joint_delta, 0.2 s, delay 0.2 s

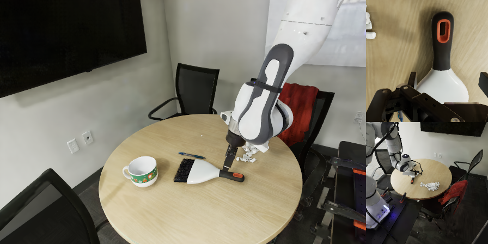R joints -10 38 9 -134 14 186 -32, 545 -13 87, 25 6 -97, -23 97 0, 88. Camera 296 573 640, 53 -69 -49, -82 -56 -10

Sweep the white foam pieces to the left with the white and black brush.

R497574503543496531490500
